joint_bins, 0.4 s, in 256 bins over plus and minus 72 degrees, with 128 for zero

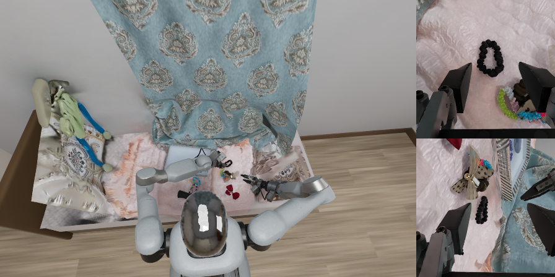R joints 14 27 -118 79 -31 12 51, 418 -280 104, 53 75 -40, 23 33 91, 60. L joints -4 -77 69 -75 -75 30 -10, 549 -165 111, 35 -53 -77, -84 -54 -1, 52. Camera -99 -12 1493, 53 -3 -85, -8 -100 -1

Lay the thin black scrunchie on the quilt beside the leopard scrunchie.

128 128 128 128 128 128 128 156 119 137 127 112 117 134 122 208
